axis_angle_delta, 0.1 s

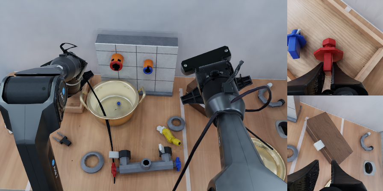R 313 -202 187, 54 -23 -81, 15 -92 36, 21. L 418 249 38, 32 31 -89, 70 -71 0, 13. Camera -133 -41 702, 64 4 -77, 6 -100 0

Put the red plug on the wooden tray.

right position: 0.5 1.6 -5.1; rotation: -0.67 0.53 0.52 18.1; gripper: 1.7
left gripper: 2.4
